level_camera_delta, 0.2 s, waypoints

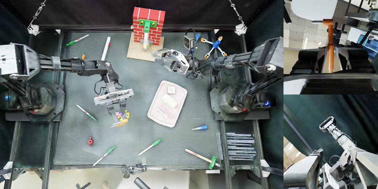R 56 585 285, -88 -47 1, -31 60 74, 39. L -72 647 54, 30 7 -95, 92 25 31, 14. Camera 877, 1 97 23, 100 -1 0

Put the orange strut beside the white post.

R498502500499498500501 L540480570475478516486
